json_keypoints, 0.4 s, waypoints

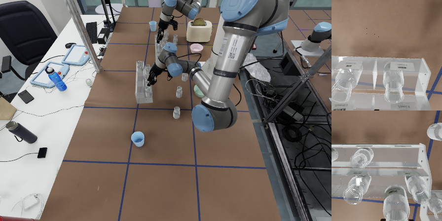R 468 -114 227, 34 2 -94, -8 100 -1, 37. L 517 263 143, 49 5 -87, -10 99 -1, 48. Camera 367 1110 1000, 2 -58 -82, -100 -3 -1
{"right": {"points": [427.3, -116.7, 340.0, 470.3, -142.1, 227.3, 465.7, -85.7, 227.0]}, "left": {"points": [457.7, 257.2, 246.9, 513.4, 296.6, 142.5, 520.6, 228.7, 143.0]}}

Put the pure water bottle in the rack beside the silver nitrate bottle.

{"right": {"points": [427.0, -118.9, 308.1, 468.6, -126.2, 195.3, 466.9, -106.0, 195.2]}, "left": {"points": [474.0, 259.5, 195.3, 529.8, 299.2, 90.9, 537.0, 230.9, 91.4]}}
